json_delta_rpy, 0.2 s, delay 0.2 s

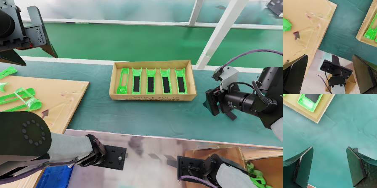R 262 -224 111, 61 33 -72, 59 -80 13, 64. L 233 367 312, 40 19 -89, 43 -90 0, 87. Camera 23 28 549, 46 8 -88, 13 -99 -2

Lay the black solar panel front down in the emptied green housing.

{"right": {"position": {"x": -2.1, "y": -23.9, "z": -5.6}, "rotation": {"roll": -0.8, "pitch": -0.7, "yaw": 1.0}}}
